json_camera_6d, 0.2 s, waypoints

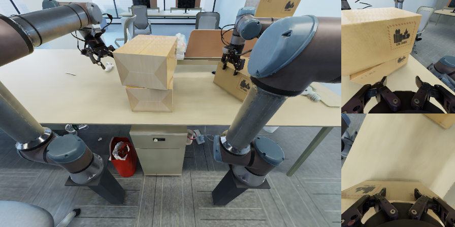R 377 -266 819, 7 69 72, -46 -62 64, 87. L -335 -270 729, 51 82 27, -59 56 -58, 88. Camera 514, 0 -72 -69
{"right": {"position": [0.377, -0.266, 0.819], "rotation": [-0.883, 0.380, -0.276, -0.465, -0.616, 0.636], "gripper": 0.087}, "left": {"position": [-0.335, -0.270, 0.729], "rotation": [0.631, -0.133, -0.764, -0.588, 0.559, -0.584], "gripper": 0.088}}

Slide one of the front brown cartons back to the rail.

{"right": {"position": [0.396, -0.279, 0.831], "rotation": [-0.909, 0.347, -0.232, -0.410, -0.632, 0.658], "gripper": 0.088}, "left": {"position": [-0.328, -0.269, 0.734], "rotation": [0.621, -0.211, -0.755, -0.545, 0.576, -0.609], "gripper": 0.088}}
